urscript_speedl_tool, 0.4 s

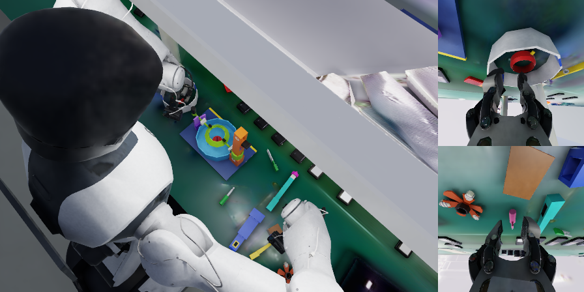R 268 1085 133, 14 98 14, -70 0 71, 41. L -149 1069 625, 8 96 25, -95 0 31, 27. Camera 1131, 0 94 35, 100 0 0

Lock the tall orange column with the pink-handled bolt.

speedl(in_tool([0.004, 0.003, 0.030, 0.00, 0.01, 0.00]), a=5) # right
rq_move(169) # right
speedl(in_tool([0.000, 0.000, 0.000, 0.00, 0.00, 0.00]), a=5) # left
rq_move(199) # left
